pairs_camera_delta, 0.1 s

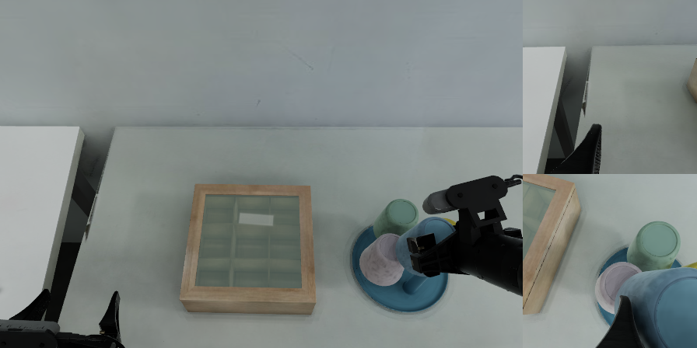R 252 95 574, -14 -1 99, 96 -23 13, 61. L -277 192 603, 1 -61 79, 100 4 2, 100. Camera 763, -1 -55 -84

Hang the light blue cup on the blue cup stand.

R: position x=+17 y=+8 z=-2 rotation rx=-0.5 ry=+0.8 rz=+1.3 grip=-13 | L: position x=+0 y=+0 z=+0
